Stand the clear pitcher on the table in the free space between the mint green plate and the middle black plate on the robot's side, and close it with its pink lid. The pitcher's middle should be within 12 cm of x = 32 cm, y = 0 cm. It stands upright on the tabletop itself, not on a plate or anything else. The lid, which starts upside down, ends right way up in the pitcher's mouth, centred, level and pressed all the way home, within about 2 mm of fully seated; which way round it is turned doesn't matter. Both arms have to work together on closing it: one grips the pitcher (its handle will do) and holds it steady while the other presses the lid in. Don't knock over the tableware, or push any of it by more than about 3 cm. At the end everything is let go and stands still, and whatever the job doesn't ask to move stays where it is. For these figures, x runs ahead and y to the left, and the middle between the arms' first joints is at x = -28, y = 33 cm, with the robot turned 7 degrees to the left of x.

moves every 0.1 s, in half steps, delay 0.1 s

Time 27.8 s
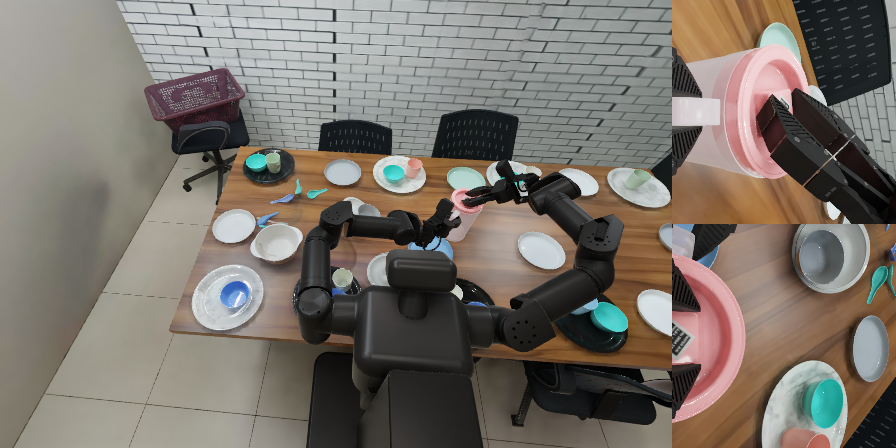C553 R629741467442572538554499584041e663673356 L618749452562547563571501430021e491705401

R501516494498500500490
R501518494
R501516494
R501512494
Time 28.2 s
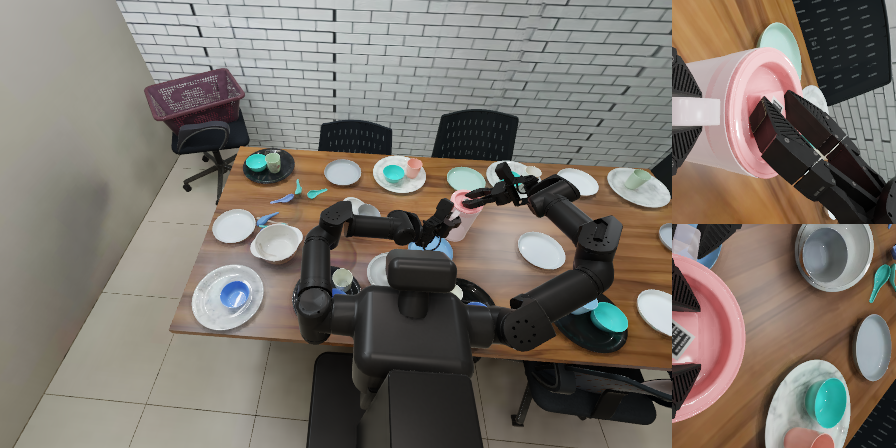C553 R629743467442572539554498584041e663674356 L618749452562547563571501430021e491705401

R501508494
R501508494
R501508494
R501508494
R501508496
R501506496
R499506496
R499506496
R499506496
R499504496
R499504496
R500506498
R500506498
R499504496
R499504496
R500504498
R500502498498500500514
R500500500500500500510
R500500500500500500508
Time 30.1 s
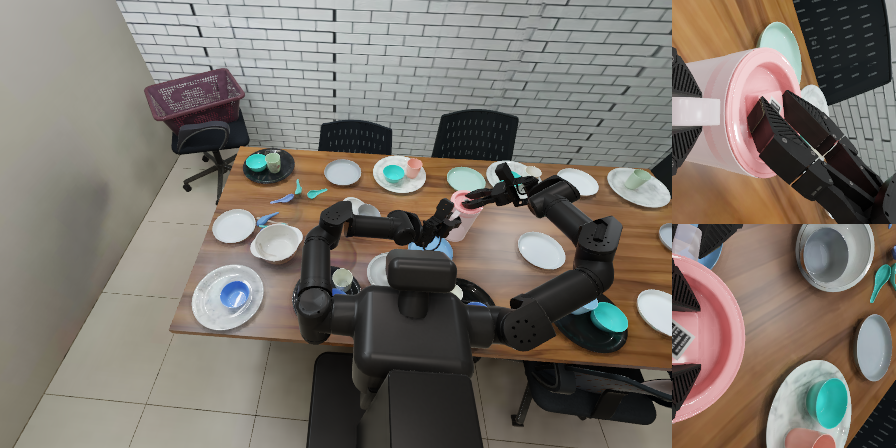C553 R630744466442572538554500584047e663674356 L618749452562547563571501430021e491705401

R501494504
R503476504
R506458501
R510442498 L500500500500500500530
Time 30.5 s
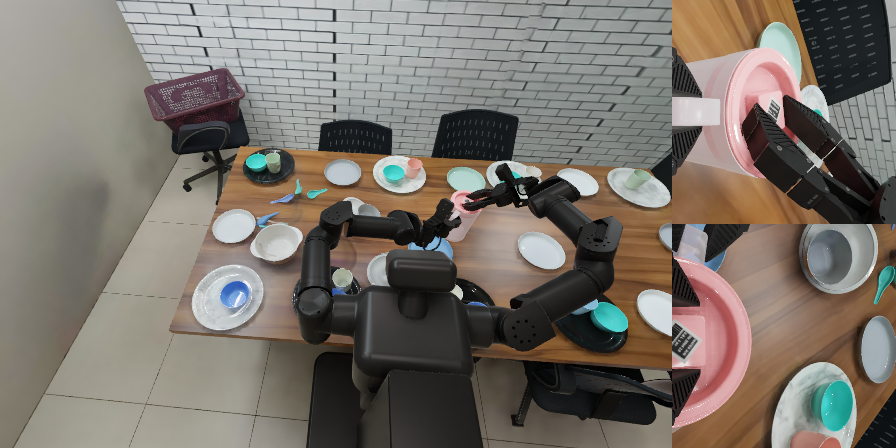C553 R630743465442572537554500584049e663674355 L618749452562547563571501430021e491705401

R510430498 L500500500500500500530
R519420493 L500500500500500500526
R529412489 L502500498500500500511
R527422492e510496476 L490490485
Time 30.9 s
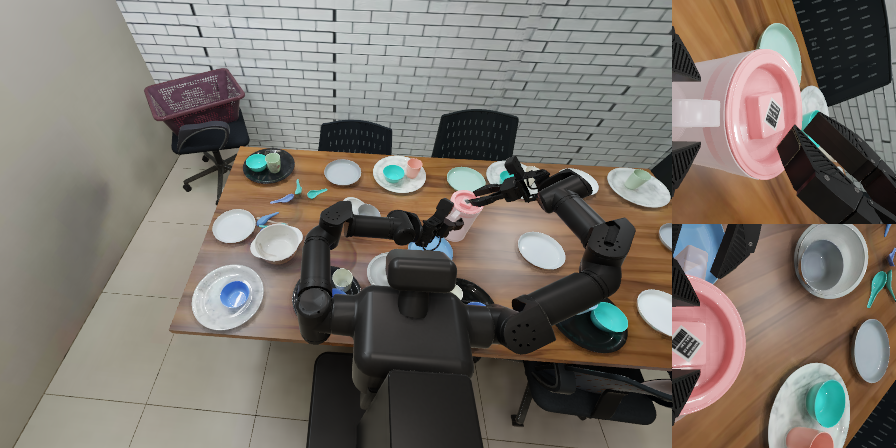C553 R634733462442573536554501584049e665671352 L618749452562547564571501430048e490705401

R522434497e509500482 L480482475e470508501
R507456503 L468470463e458506501
R501476506 L462464451
R499482506 L468470454
